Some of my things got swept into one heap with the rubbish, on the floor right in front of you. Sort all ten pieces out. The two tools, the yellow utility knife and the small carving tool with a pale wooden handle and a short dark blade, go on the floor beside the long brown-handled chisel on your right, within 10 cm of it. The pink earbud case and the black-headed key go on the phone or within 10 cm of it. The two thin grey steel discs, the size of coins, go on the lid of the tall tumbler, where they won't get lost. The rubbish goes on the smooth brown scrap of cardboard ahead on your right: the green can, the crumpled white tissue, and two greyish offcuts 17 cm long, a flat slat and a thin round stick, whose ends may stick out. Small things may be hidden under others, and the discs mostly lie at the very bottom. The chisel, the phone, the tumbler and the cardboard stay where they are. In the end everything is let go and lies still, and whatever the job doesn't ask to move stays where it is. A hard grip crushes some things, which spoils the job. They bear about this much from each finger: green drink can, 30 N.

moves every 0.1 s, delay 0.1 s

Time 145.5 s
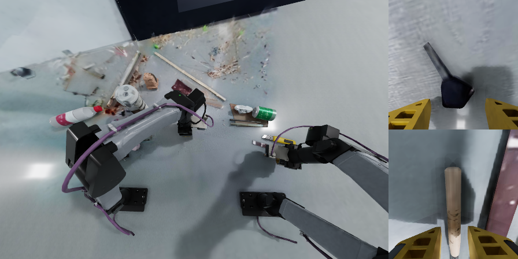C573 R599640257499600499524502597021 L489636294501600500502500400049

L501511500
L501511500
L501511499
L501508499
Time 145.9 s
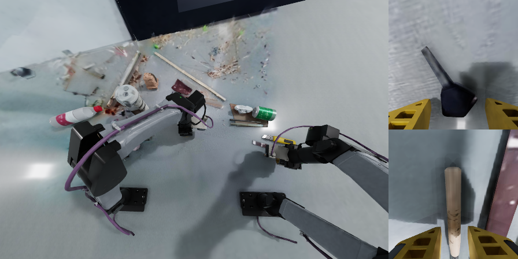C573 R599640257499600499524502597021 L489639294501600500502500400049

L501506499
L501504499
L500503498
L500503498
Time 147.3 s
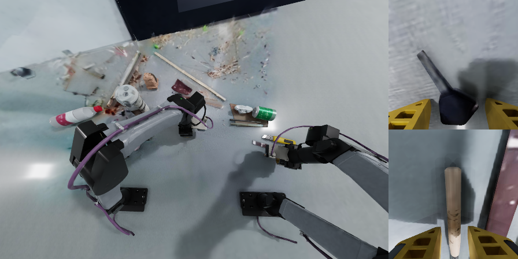C573 R599640257499600499524502597021 L489641294501600500502500400049

L500500500500500500495
L500500500500500500495
L500500500500500500492
L500500500500500500492
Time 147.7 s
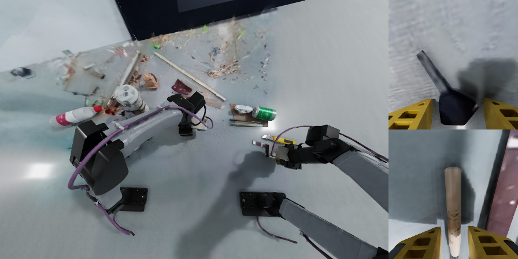C573 R599640257499600499524502597021 L489641294501600500502500400044

L500500500500500500492
L500500500500500500492
L500500500500500500492
L500500500500500500492
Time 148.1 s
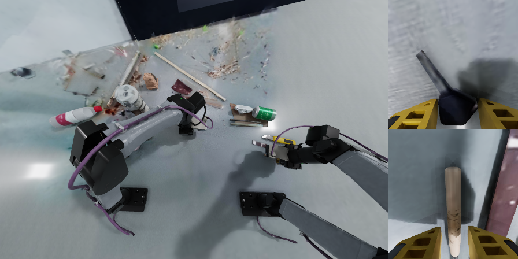C573 R599640257499600499524502597021 L489641294501600500502500400035

L500500500500500500495
L500500500500500500495
L500500500500500500506
hold
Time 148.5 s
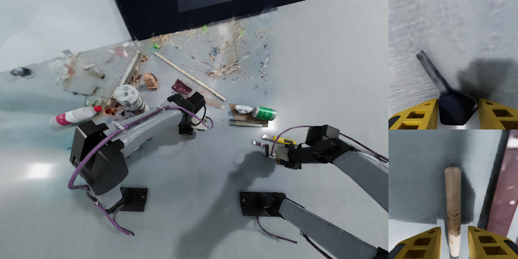C573 R599640257499600499524502597021 L489641294501600500502500400035

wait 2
R500486500 L500487500
R500472500 L500474500
R500451500 L493454497500498500500
R500435500 L486435495500496500500
R497442496497500501500 L472438489501492500500
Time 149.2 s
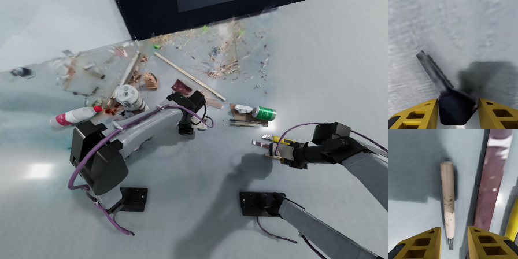C573 R601631259501600502524498597021 L489638293500600498502498400035

R494457489494500503500 L462442486502488499500
R491470484492500504500 L453453484503484498500
R493479486493500504500 L460469487501485500500
R495485491495500502500 L462479487501485500500
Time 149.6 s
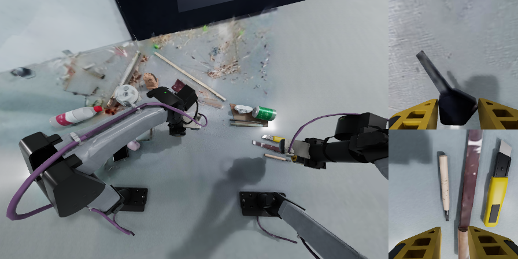C573 R601618259501600502524498597021 L480626289501600499510499401035

R496491493496500502500 L462484487501484499500
R497493495 L455484485502482499500
R498493497 L467480495505485497500
R499493498 L470480497507485496500
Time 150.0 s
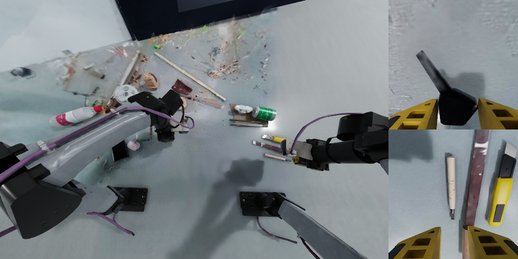C573 R600617258499600499524501597021 L467627283497600494523495403035

R499493499 L469483495507484497500
R499494499 L460485491506482498500
R499496499 L469484496506485498500
R499496499 L469484496507485497500
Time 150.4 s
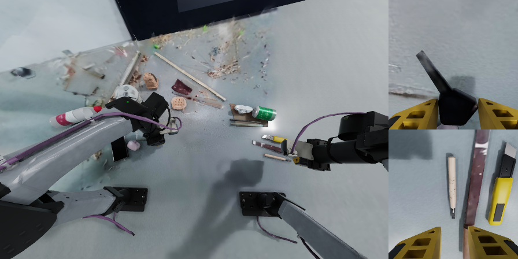C573 R600616257499600499524501597021 L456626279498600494536495407035

R500496500 L467486494507484498500
R500496500 L459487490506482498500
R500496500 L469486495506486498500
R500496500 L469487496506486499500
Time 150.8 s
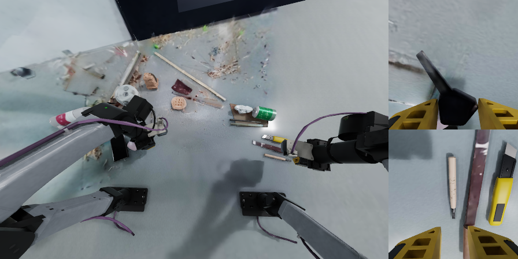C573 R600616257499600499524501597021 L445625275499600495549496413035

R499496500 L466489494506486499500
R499498499 L457490491505483499500
R499499499 L467489494505486499500
L468489497506488500500
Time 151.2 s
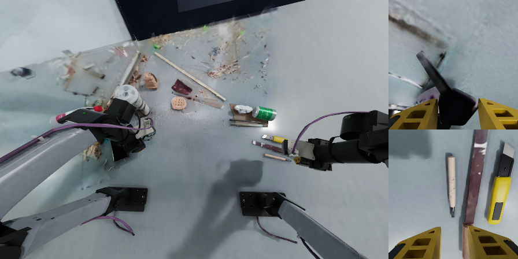C573 R600615257499600499524501597021 L433625272500600496562497421035

L465491497505488500500
L456491496505486500500
L465490499505490500500
L466491501505491501500
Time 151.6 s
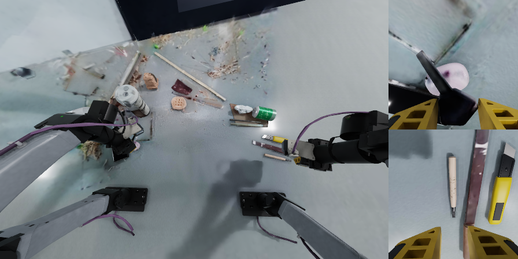C573 R600615257499600499524501597021 L422625271501600496574497432035

L463492503505491501500
L455493505504488501500
L465493505504491501500
L470501507504495501500
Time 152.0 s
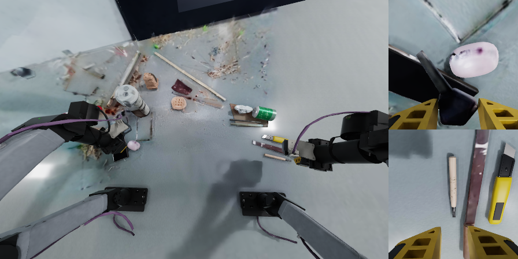C573 R600614257499600499524502597021 L410625270502600497582497443035

L472506510504497502500
L470509511504497502500
L472510510504497502500
L480505508504499502500
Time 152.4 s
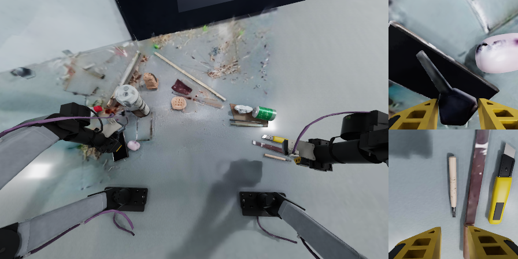C573 R600614257499600499524502597021 L402629272502600498585497448035

L487506506504500502500
L493507503503501502500
L494509501
L494508501
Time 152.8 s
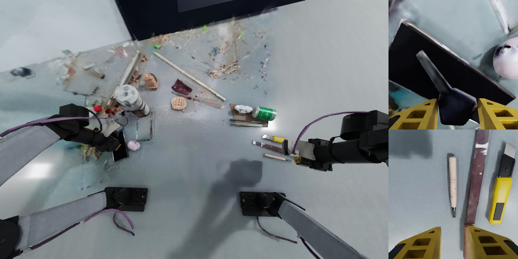C573 R600615257499600498524502597021 L400632273502600499585498448035

L494507502
L494506503
L494506502
L494505502
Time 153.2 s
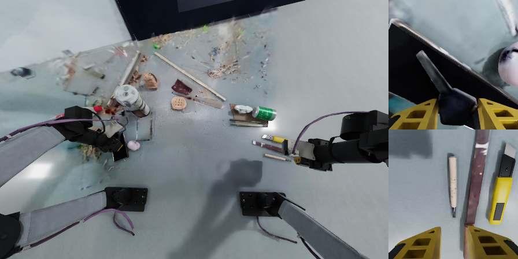C573 R600615257499600498524502597021 L400635273502600499585498448035

L494502501
L494500501
L494498501
L495498500
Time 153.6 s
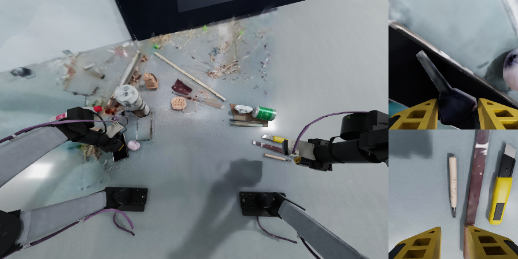C573 R600615257499600498524502597021 L400637273502600500585499448035

L495498500
L495498499
L495497499
L495497499
L495497499
L495497499
L495497499
L496497500
L497497500
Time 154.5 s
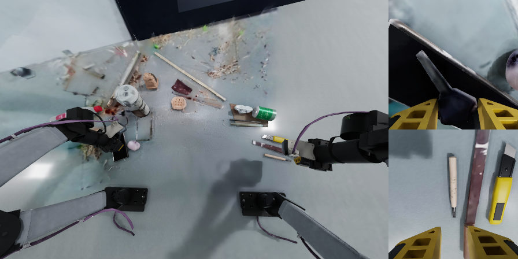C573 R600615257499600498524502597021 L399637273502600500585499448035

L497497500
L498497500
L498497500
L498497500
L498497500
L498497500
L498497500
L498497500
L498497500
L498498500
L499498501
L499498500
hold
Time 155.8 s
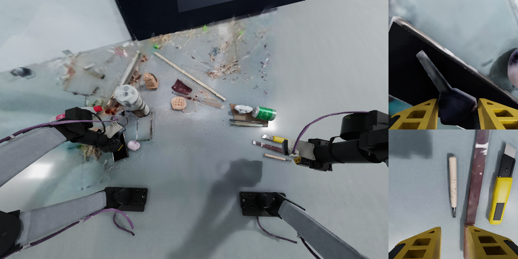C573 R600615257499600498524502597021 L399637273501600501585499448035

hold
L499498500500500501514
L499499500500500501512
L500499500500500500507
hold
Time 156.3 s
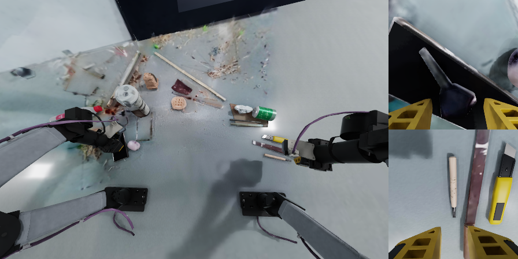C573 R600615257499600498524502597021 L399637273501600501585499448046

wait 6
L499488500
L499477500
L500460500
L499447502
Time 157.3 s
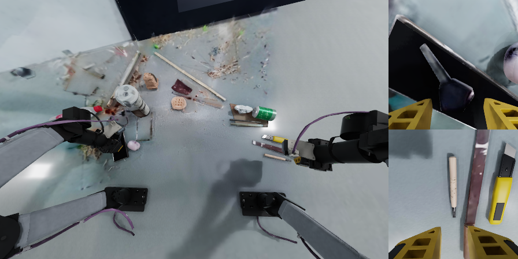C573 R600615257499600498524502597021 L398634273501600501585500448046

L501449499
L502457495497500499500
L504475490495500498500
L504488491495500498500
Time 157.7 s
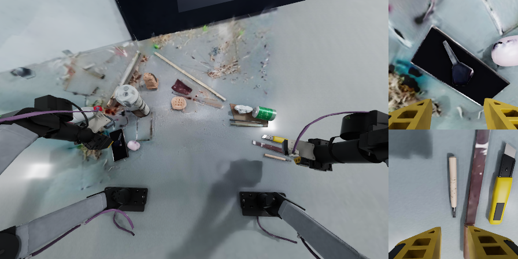C573 R600615257499600498524502597021 L398619275500600505585503448046

L503495493496500499500
L501495497
L501495500
L500495501
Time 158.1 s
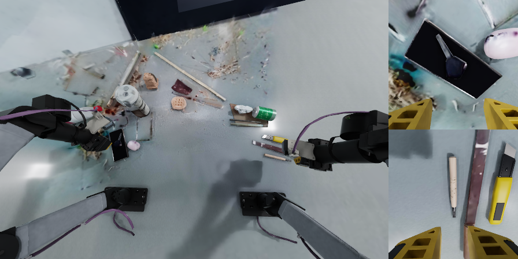C573 R600615257499600498524502597021 L398618273501600501585500448046

L500495501
L500495502
L500495502
L500495502
L500495502
L500495502
L500496502
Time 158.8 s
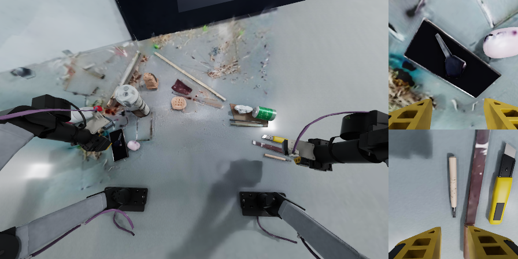C573 R600615257499600498524502597021 L398617273501600501585500448046

L501498501
hold
hold
hold
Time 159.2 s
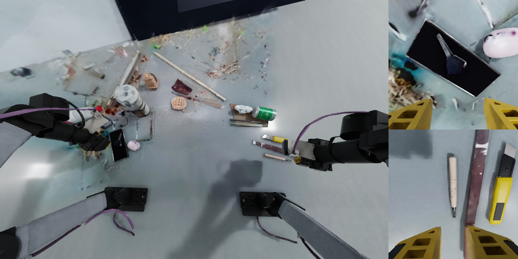C573 R600615257499600498524502597021 L398616273501600501585500448046

hold
hold
hold
hold
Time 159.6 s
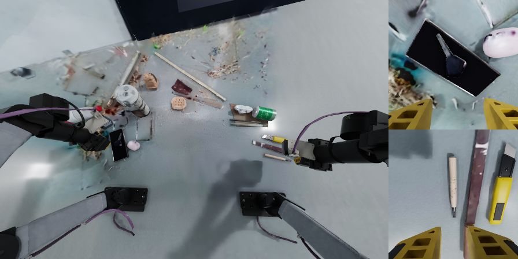C573 R600615257499600498524502597021 L398616273501600501585500448046

hold
hold
hold
hold
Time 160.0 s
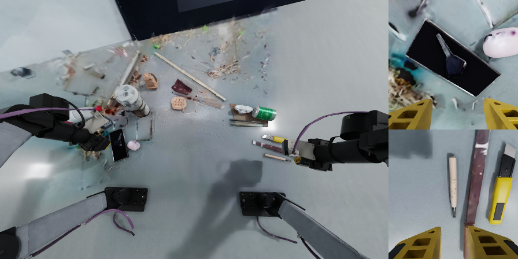C573 R600615257499600498524502597021 L398616273501600501585500448046

hold
hold
hold
hold
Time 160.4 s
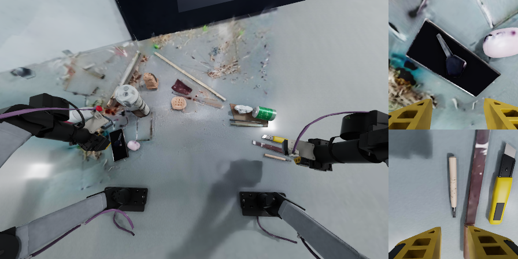C573 R600615257499600498524502597021 L398616273501600501585500448046

done
